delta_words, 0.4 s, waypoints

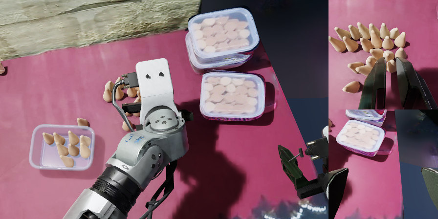R 213 603 185, -21 60 77, 96 -1 27, 82. L -18 701 299, -12 72 68, 99 0 17, 12. Camera 746, 0 93 37, 100 0 0

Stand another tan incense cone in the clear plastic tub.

R right 0 L right 4 down 8 away 2 tipaway 1 cw 1 close 1
